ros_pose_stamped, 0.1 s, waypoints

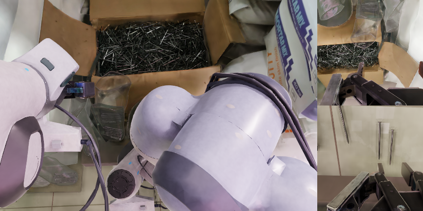R 196 63 51, 16 0 -99, -6 100 0, 36. L 342 175 501, 46 -1 -89, 2 100 0, 88. Camera 81 -16 1030, 37 -3 -93, -4 -100 1
right_pose: {position: {x: 0.1964, y: 0.0635, z: 0.0509}, orientation: {x: -0.028, y: 0.996, z: 0.000, w: 0.079}}
right_gripper: {position: 0.0356}
left_pose: {position: {x: 0.3418, y: 0.1745, z: 0.5006}, orientation: {x: 0.009, y: 0.972, z: -0.002, w: 0.234}}
left_gripper: {position: 0.0879}

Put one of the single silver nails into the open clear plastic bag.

right_pose: {position: {x: 0.1974, y: 0.0655, z: 0.0500}, orientation: {x: -0.028, y: 0.996, z: 0.002, w: 0.079}}
right_gripper: {position: 0.0361}
